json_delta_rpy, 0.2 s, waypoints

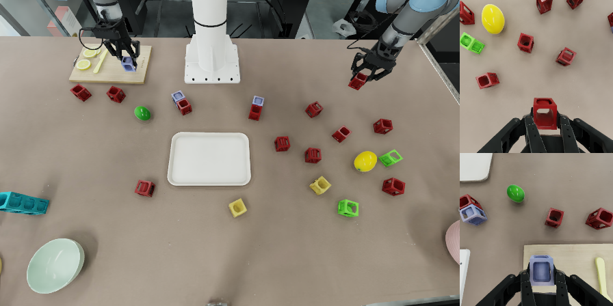R 74 -364 71, 23 -2 -97, -6 -100 0, 45. L 231 605 125, 0 0 -100, -58 -81 0, 45. Camera 804 10 700, -41 7 -91, 5 100 5

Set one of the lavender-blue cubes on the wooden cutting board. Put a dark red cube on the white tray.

{"right": {"position": {"x": -1.1, "y": -1.2, "z": -1.9}, "rotation": {"roll": -0.1, "pitch": 0.0, "yaw": 0.0}, "grip": 0.06}, "left": {"position": {"x": -0.1, "y": -0.1, "z": 0.0}, "grip": 0.06}}
